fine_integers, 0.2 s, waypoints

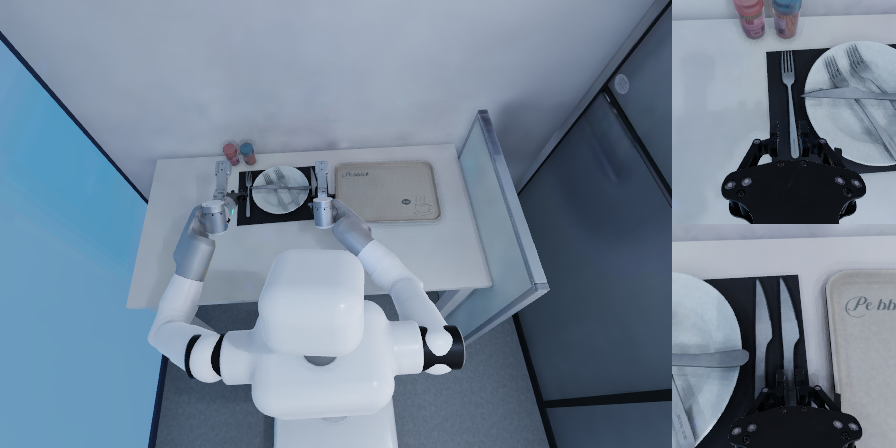R 612 7 22, 70 3 -71, 4 -100 0, 13. L 568 296 120, 74 0 -67, 0 -100 0, 21. Camera -121 -30 1165, 47 -1 -88, -3 -100 -1
61198,689,2228,-28949,-635,-11855,1305,56799,29564,11954,28662,-8,12787,2139

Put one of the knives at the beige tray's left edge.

61049,-1197,5365,-28923,-383,-12053,0,56787,29559,11950,28664,-16,12786,2072
